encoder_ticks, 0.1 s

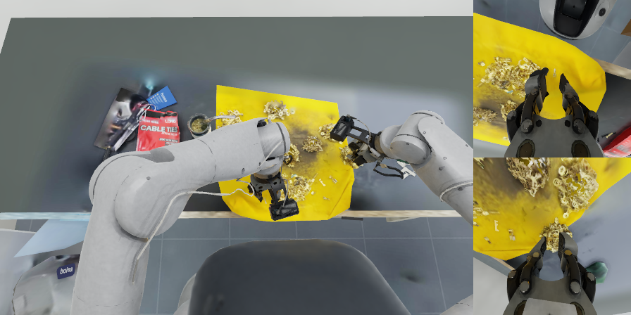R joints 8 -25 -8 -92 -6 -24 66, 461 -316 28, 16 21 -96, 80 -60 0, 23. L joints 147 101 -131 -74 69 -48 40, 333 -52 20, -33 -10 -94, -29 96 0, 20. Camera 185 32 847, 31 0 -95, 0 -100 0
2137,1759,1962,1003,1979,1776,2800,23,3725,3192,558,1209,2831,1501,2507,20

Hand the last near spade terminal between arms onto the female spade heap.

2137,1759,1962,1003,1979,1776,2800,24,3725,3206,578,1215,2832,1522,2523,20
